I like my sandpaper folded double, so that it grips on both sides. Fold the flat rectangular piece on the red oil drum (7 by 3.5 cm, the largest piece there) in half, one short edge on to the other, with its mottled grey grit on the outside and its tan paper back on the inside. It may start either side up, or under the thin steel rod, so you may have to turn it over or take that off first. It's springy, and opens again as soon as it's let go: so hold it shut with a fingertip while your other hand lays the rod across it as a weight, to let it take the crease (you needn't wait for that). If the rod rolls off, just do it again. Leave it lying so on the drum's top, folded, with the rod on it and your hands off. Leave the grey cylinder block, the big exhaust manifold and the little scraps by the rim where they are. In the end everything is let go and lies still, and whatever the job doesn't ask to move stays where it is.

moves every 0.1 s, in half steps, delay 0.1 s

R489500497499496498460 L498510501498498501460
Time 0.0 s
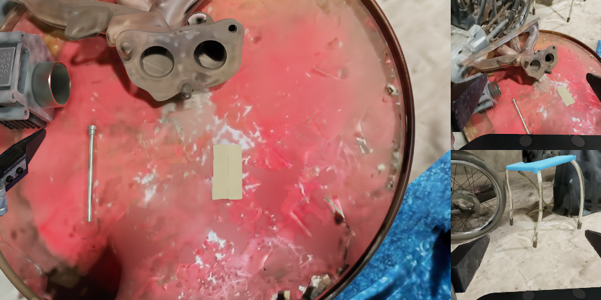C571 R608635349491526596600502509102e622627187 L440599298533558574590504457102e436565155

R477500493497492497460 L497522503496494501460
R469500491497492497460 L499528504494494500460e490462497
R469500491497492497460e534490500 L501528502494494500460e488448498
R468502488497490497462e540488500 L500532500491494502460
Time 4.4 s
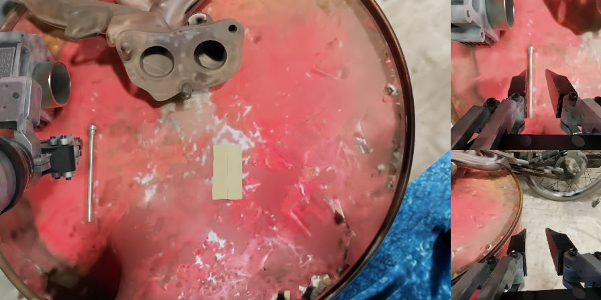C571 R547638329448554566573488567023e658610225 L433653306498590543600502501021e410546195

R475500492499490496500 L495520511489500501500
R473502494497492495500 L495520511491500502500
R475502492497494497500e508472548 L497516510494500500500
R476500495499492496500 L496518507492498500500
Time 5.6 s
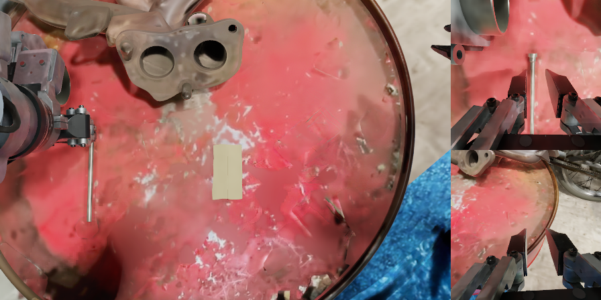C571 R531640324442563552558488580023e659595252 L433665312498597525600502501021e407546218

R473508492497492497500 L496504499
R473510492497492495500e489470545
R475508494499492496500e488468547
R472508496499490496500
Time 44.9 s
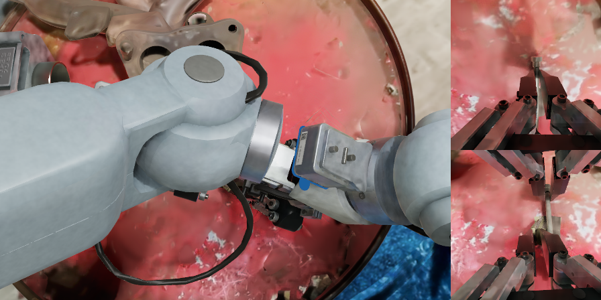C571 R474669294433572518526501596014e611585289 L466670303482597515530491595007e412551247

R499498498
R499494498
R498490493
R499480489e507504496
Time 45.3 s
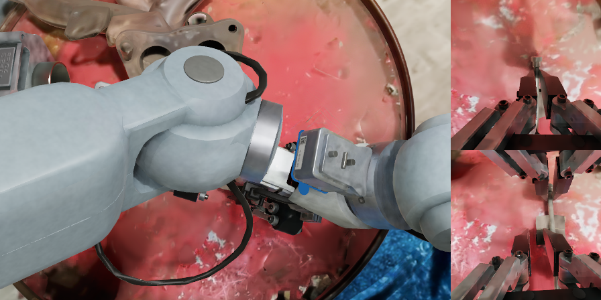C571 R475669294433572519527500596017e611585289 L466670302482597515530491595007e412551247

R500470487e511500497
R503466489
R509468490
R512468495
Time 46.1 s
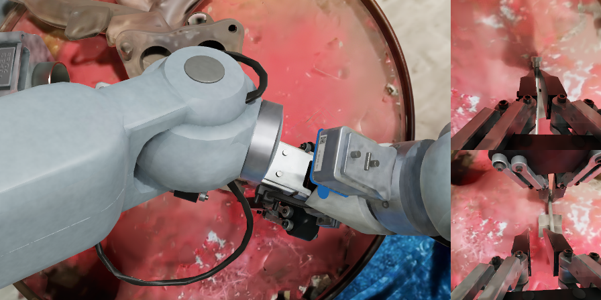C571 R479660291433572518527501596017e616583289 L466670302482597515530491595007e412551247

R507480498
R507480496
R506480495
R503482497
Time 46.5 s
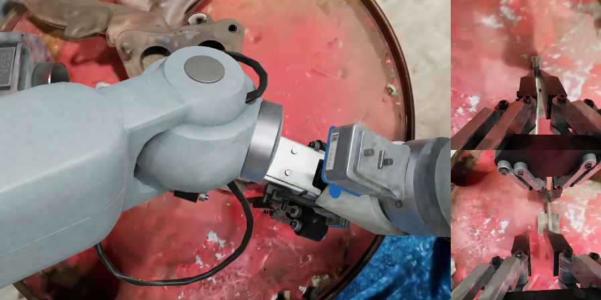C571 R481658290433572518527500596017e618579290 L466670302482597515530491595007e412551247

R503484497e502478509
R503484497e502476509
R501484496
R499484496
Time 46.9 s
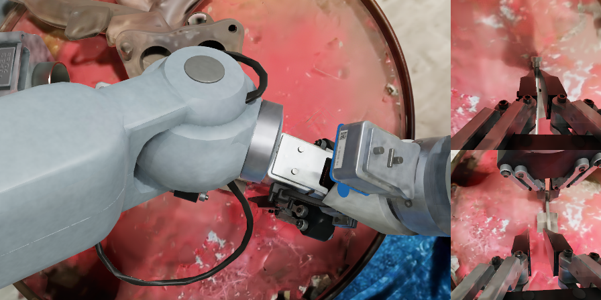C571 R482656290433572518527500596017e619577291 L466670302482597515530491595007e412551247

R502486499
R502486499
R503486497
R501484496e502480507
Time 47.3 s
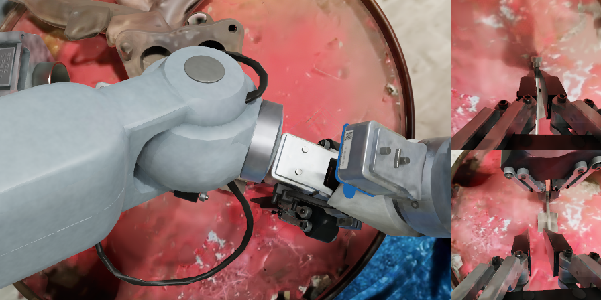C571 R483654290433572518527500596017e620576291 L466670302482597515530491595007e412551247

R502484499e500476508
R501484498
R500486494
R501488496
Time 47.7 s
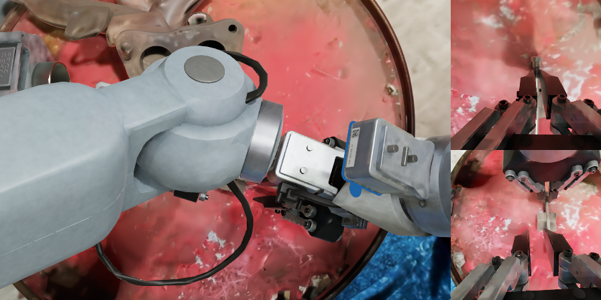C571 R484652289433572518527500596017e620573292 L466670302482597515530491595007e412551247

R501490498
R498492499
R496492499
R498494499
R498494499
R498494499
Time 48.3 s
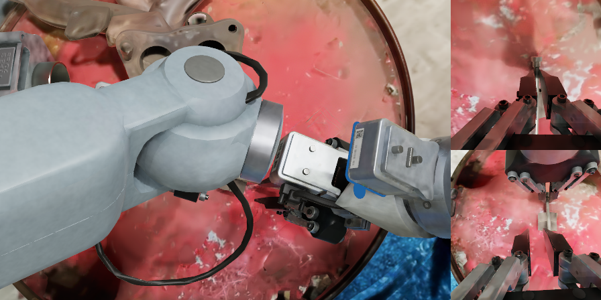C571 R484652289433572518527500596017e621572292 L466670302482597515530491595007e412551247

R498496501
hold
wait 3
L500500500500500500514
hold
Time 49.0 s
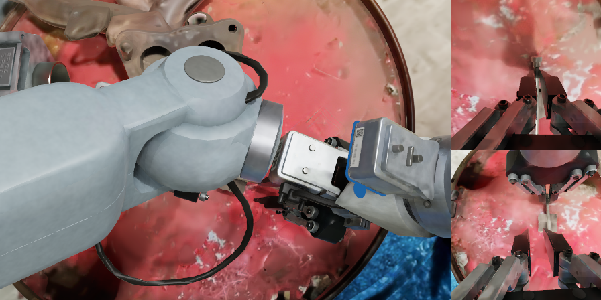C571 R484651289433572518526500596017e621572292 L466670302482597515530491595007e412551247

hold
L500500500500500500493
L500500500500500500491
L500500500500500500493
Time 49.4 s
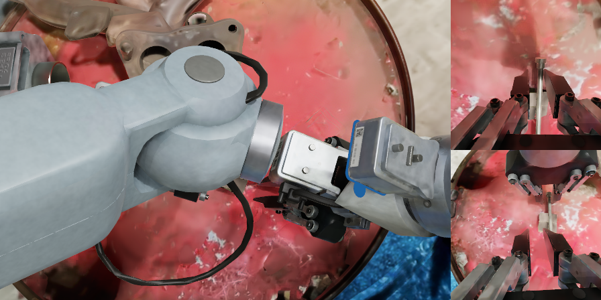C571 R484651289433572518527500596017e621572292 L466670302482597515530491595014e412551247

hold
hold
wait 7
L500500500500500500506
L500500500500500500506
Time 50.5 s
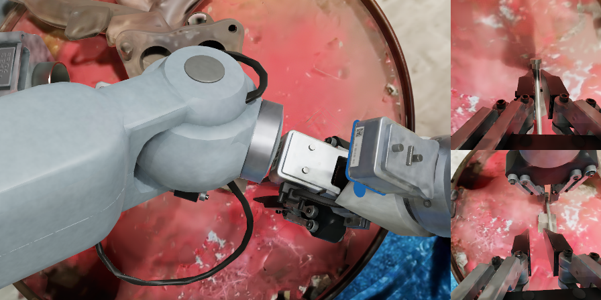C571 R484651289433572518527500596017e621572292 L466670302482597515530491595010e412551247

hold
hold
hold
hold
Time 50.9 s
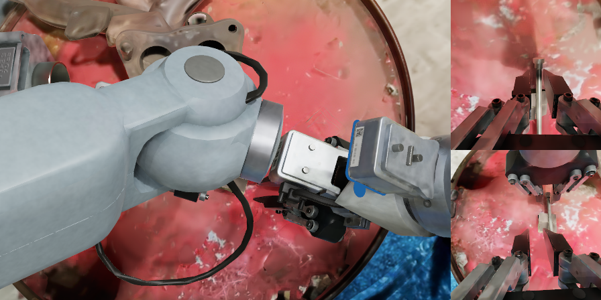C571 R484651289433572518527500596017e620572292 L466670302482597515530491595015e412551247

hold
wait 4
R484522510506500500484
R471542519509500498484
R476542510505500497492
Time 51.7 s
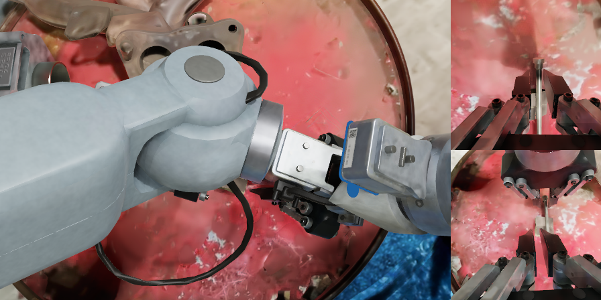C571 R482653291433571520526497596005e618573292 L466670302482597515530491595015e412551247

R482534511505502497500
R482532511505500497500
R483532507502500499500
R488526507502500499500e486528492
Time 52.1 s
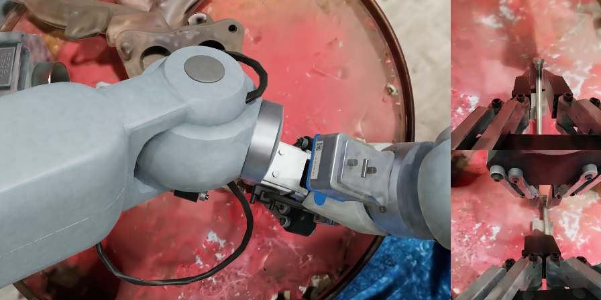C571 R478659294434571524526493596000e612576292 L466670302482597515530491595015e412551247

R491518502e492526491
R492516498
R492514500
R492516498
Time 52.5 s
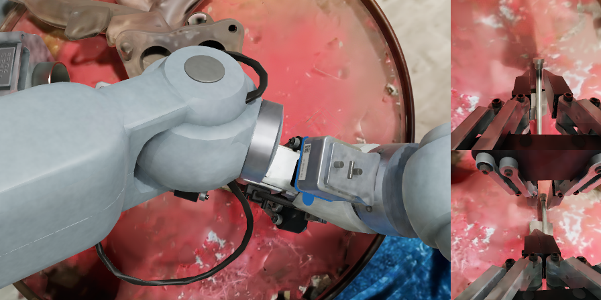C571 R476663295434571524526492596000e611580291 L466670302482597515530491595015e412551247

R492516498
R492516498
R494514498500500500500e497522491
R499508496e500520492
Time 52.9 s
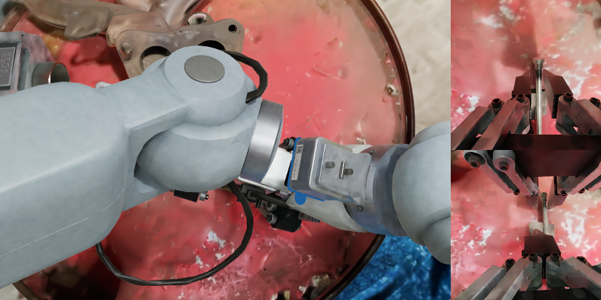C571 R474665296434571525526491596000e609581291 L466670302482597515530491595015e412551247

R502506494
hold
R501502496
hold
R501502496
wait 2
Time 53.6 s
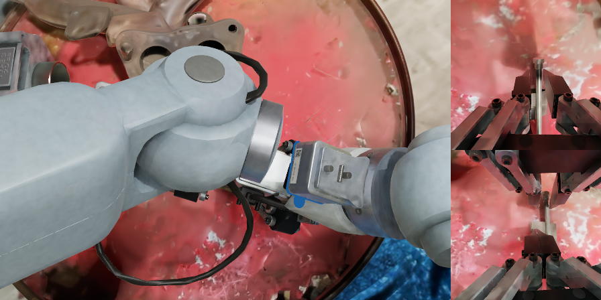C571 R474666295434571524526492596000e609583290 L466670302482597515530491595015e412551247

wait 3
R500504500
R500508500
R500512500
R498512499
R498510499
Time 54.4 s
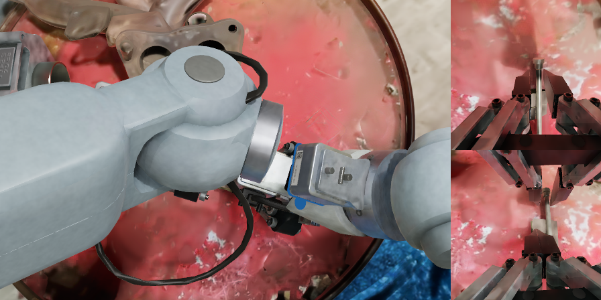C571 R475668295434571524527492596000e609584290 L466670302482597515530491595015e412551247

R496508499
R496506499e500516492
R498506499e503518490
R500508500
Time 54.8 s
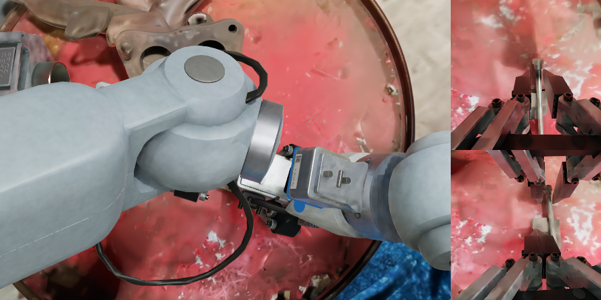C571 R474669295434571524526491596000e609585289 L466670302482597515530491595015e412551247

R499508502
R499504502
hold
hold
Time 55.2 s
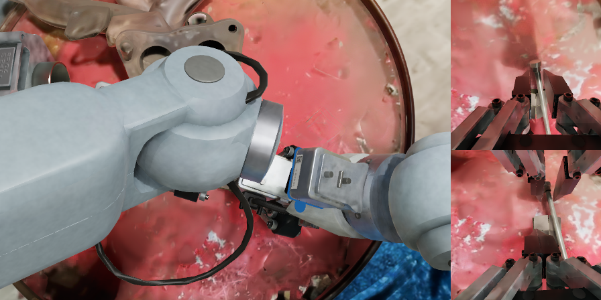C571 R474670295434571524526492596000e609587288 L466670302482597515530491595015e412551247

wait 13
R500502500 L502498501
L504496499
L504498499
hold
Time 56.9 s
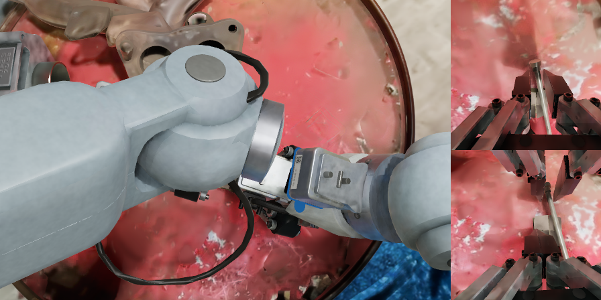C571 R474670295434571524526492596000e609587288 L466670302482597515530491595015e413551247

hold
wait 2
L502498501501500498495
L502498501500500500495
hold
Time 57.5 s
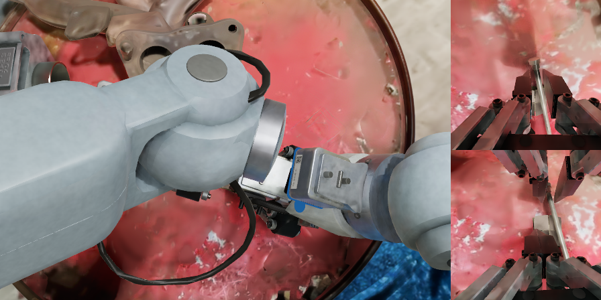C571 R474670295434571524526492596000e609587288 L467669302483597515530491595013e413551248

hold
hold
hold
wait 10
L498502499500500500488
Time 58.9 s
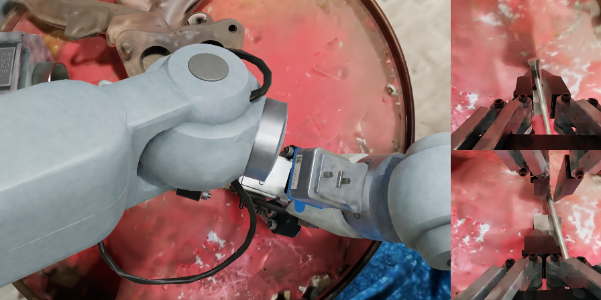C571 R474670295434571524526492596000e609587288 L467669303482597515530491595012e413551248

L500502500500500500488
L500500500500500500489
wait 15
L498500499498504493490
L498500499498508487490
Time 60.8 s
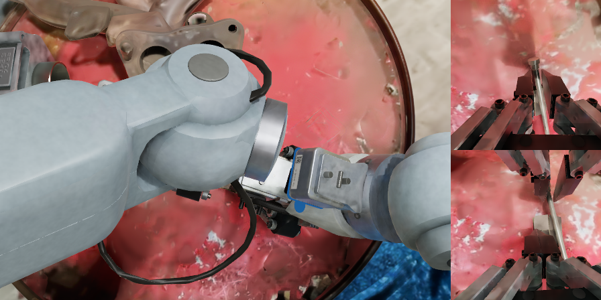C571 R474670295434571524526492596000e609587288 L467669302484598515531491595011e412551247

L494500500498512487490
L494500500499516489490
L491500502502518494490
L491500503502518499490
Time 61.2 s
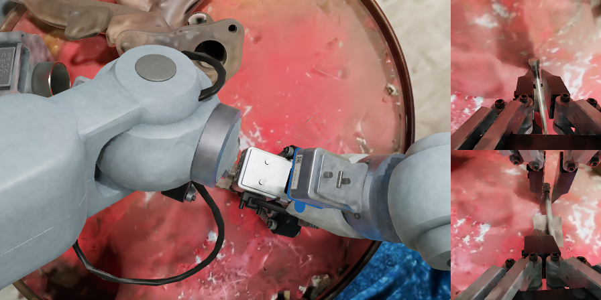C571 R474670295434571524526492596000e609587288 L466669302494599515542489590011e410550240

L496500501500510500490e500486500
Le501488504
hold
hold
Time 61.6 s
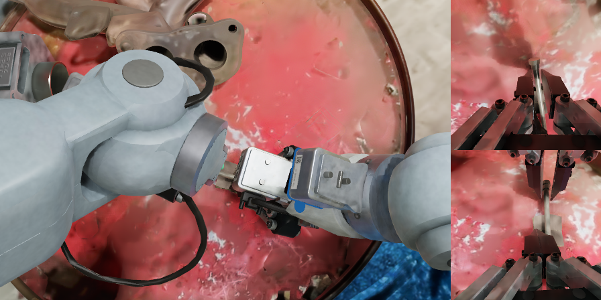C571 R474670295434571524526492596000e609587288 L466669302495599515546489588011e410549239

hold
L499500504
L501502504500496500490
hold
L499502502
L500504500
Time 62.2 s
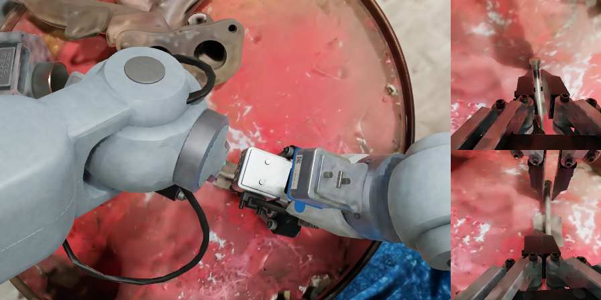C571 R474670295434571524526492596000e609587288 L466670303494599515545489589010e410549239

L500504500
hold
Le502492507
Le500492506
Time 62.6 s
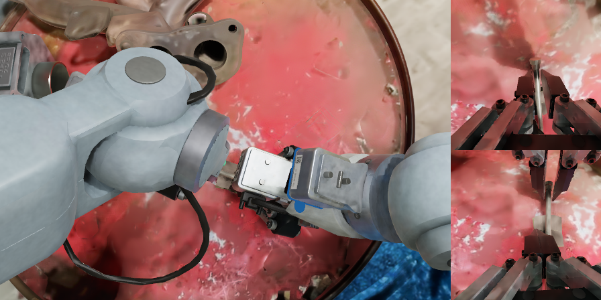C571 R474670295434571524526492596000e609587288 L466670303495599516545488589010e410549239

hold
hold
hold
hold
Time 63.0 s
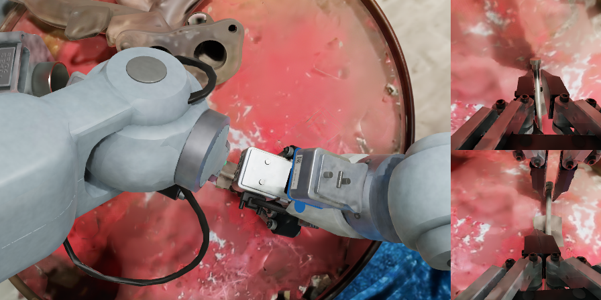C571 R474670295434571524526492596000e609587288 L466670303495599516545488589010e410548240

hold
hold
hold
hold
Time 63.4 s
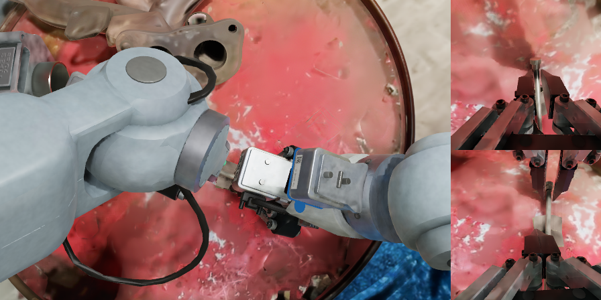C571 R474670295434571524526492596000e609587288 L466670303494599516545488589010e410548240

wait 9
L501498498
L499496498500498500491
L499496498500492500491
L499498498500488500491
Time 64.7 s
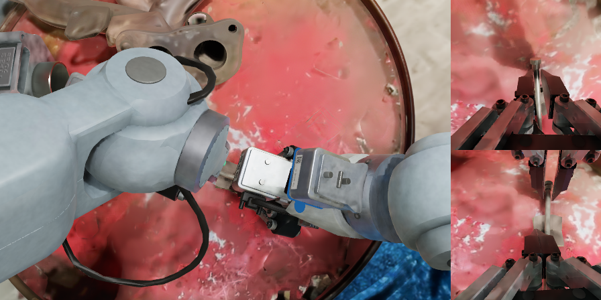C571 R474670295434571524526492596000e609587288 L465670302494599515543489590010e410548240

L502500501500494500491
L504500501
R501496498 L501500502
R501492498
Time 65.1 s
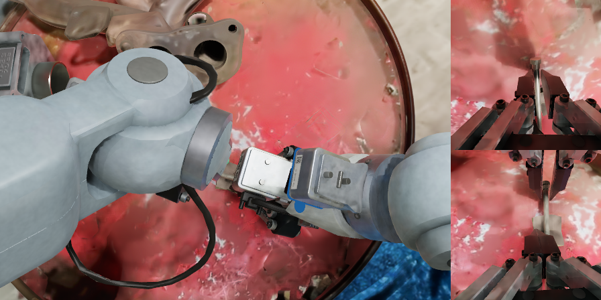C571 R474670295434571524526492596000e609587288 L465670302493599515540489591010e410549240

R499484496
R501476498
R505472497
R511470497e518494501
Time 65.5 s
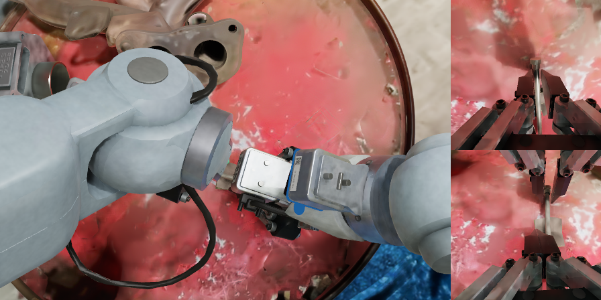C571 R474667294434571524526492596000e610586289 L465670302493599515540489591010e410549240

R513470498
R511470497
R515472498499500502540
R517474499498500501540
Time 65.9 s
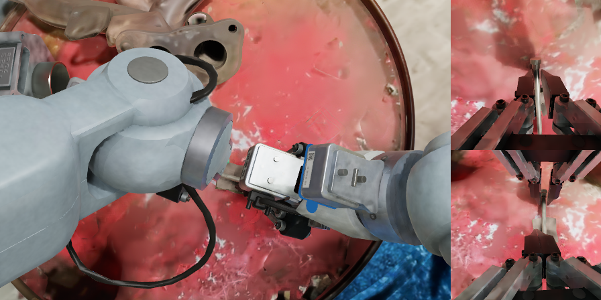C571 R477662294434571524526492596004e614584289 L466670302493599515540489591010e410549240

R519474499496500501540e518470510
R515474498498500501522e515466511
R514476502499500502510
R515482498
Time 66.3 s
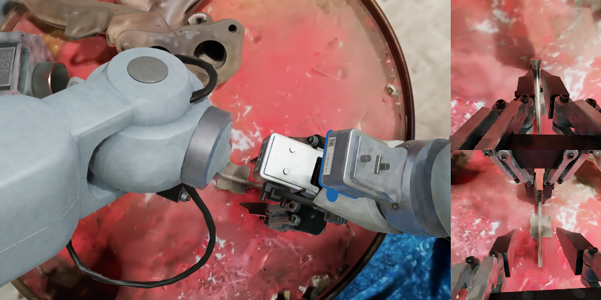C571 R481658293434571523527494596048e617580290 L466670302493599515540489591010e410549240

R508486500
R506486500498498501500e506476508
R508486500e508472509
R511486503
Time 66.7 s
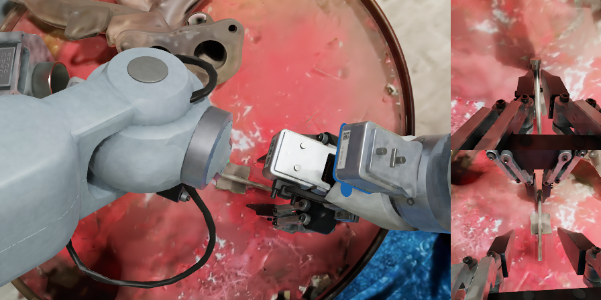C571 R483656293433571521526496596050e619577291 L466670302493599515540489591010e410549240

R509488497498500501500
R509488498
R508486500
R506488500e504478507
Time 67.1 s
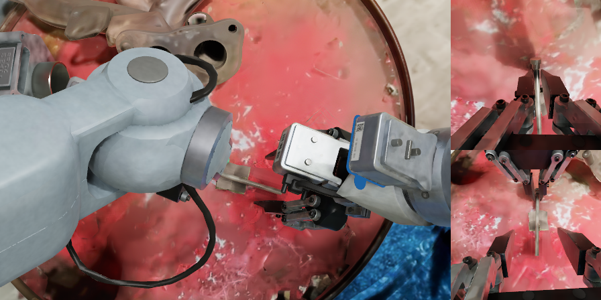C571 R485654293433571521527497596050e622574291 L466670302493599515540489591010e410549240

R504490499498500501500e502476507
R506490502
R504490499
R506490500
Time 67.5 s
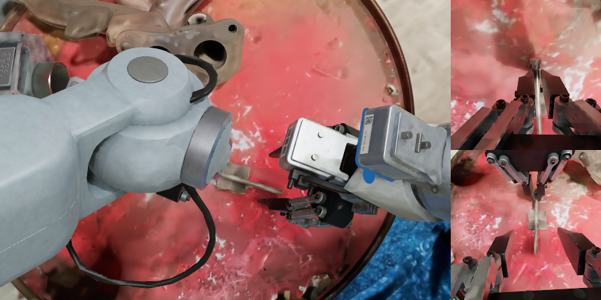C571 R486653293433571520527498596050e622572292 L466670302493599515540489591010e410549240

R507490498
R507490498498500501500
R506490500e505480504
R506488502e503478505
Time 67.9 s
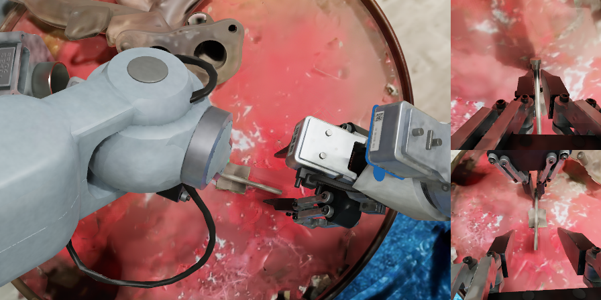C571 R488651293433571519527500596050e624570292 L466670302493599515540489591010e410549240

R504490499
R502494499
R502496501
hold
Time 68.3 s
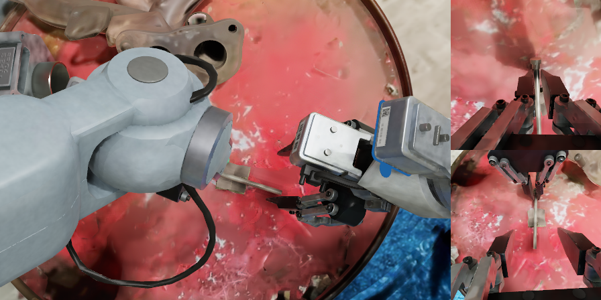C571 R488650293433571519527499596050e624568292 L466670302493599515540489591010e410550240

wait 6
L500498500500498500491
L500498500500494500491
L500498500500490500491
L501498498500494500491
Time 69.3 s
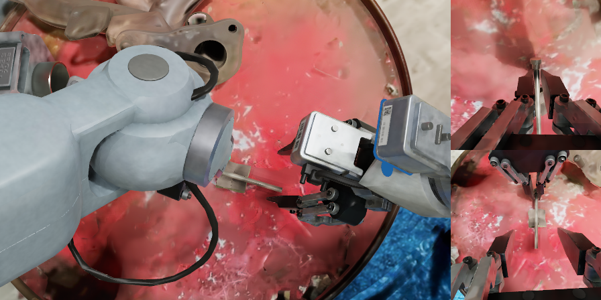C571 R488650293433571519527499596050e625568292 L466670303493599515538489592010e410550239

hold
hold
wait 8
L500500500500500500507
hold
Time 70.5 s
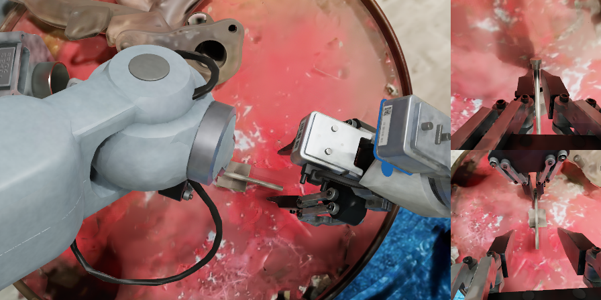C571 R488650293433571519527499596050e625568292 L466669302493599515536489592010e410551239

hold
hold
hold
L500500500500500500514
hold
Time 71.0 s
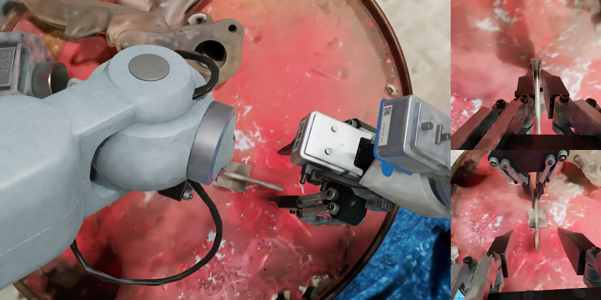C571 R488650293433571519527499596050e625568292 L466669302493599515536489592011e410551239

L500500500500500500496
L500500500500500500489
L500500500500500500492
hold
